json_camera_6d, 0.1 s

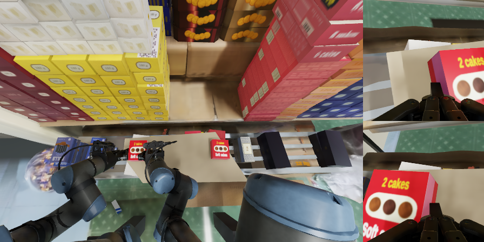R -170 153 745, -36 -16 92, 93 -7 35, 0. L -281 156 743, 34 -13 93, 94 3 -34, 0. Camera 1294, 2 -38 -93
{"right": {"position": [-0.170, 0.153, 0.745], "rotation": [-0.011, -0.985, -0.171, 0.933, -0.072, 0.352], "gripper": 0.000}, "left": {"position": [-0.281, 0.156, 0.743], "rotation": [-0.014, -0.991, -0.132, 0.939, 0.032, -0.343], "gripper": 0.000}}

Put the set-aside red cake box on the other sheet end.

{"right": {"position": [-0.181, 0.159, 0.751], "rotation": [-0.013, -0.985, -0.170, 0.931, -0.074, 0.358], "gripper": 0.000}, "left": {"position": [-0.286, 0.163, 0.750], "rotation": [-0.015, -0.991, -0.131, 0.936, 0.032, -0.352], "gripper": 0.000}}
